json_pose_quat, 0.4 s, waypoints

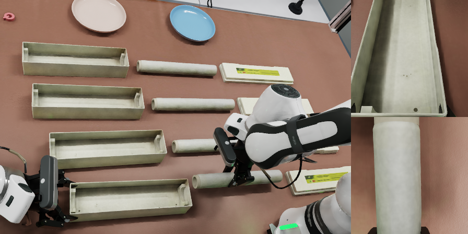R 172 -328 53, -25 1 -97, 97 2 -25, 42. L 144 122 25, -1 -76 -64, -100 2 0, 81. Camera -113 183 892, 48 -36 -80, -17 -93 32
{"right": {"position": [0.172, -0.328, 0.053], "rotation": [0.093, -0.695, -0.708, 0.084], "gripper": 0.042}, "left": {"position": [0.144, 0.122, 0.025], "rotation": [0.300, 0.634, -0.648, 0.296], "gripper": 0.081}}

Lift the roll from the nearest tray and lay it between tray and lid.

{"right": {"position": [0.154, -0.333, 0.031], "rotation": [0.104, -0.694, -0.704, 0.108], "gripper": 0.002}, "left": {"rotation": [0.301, 0.635, -0.647, 0.295], "gripper": 0.040}}
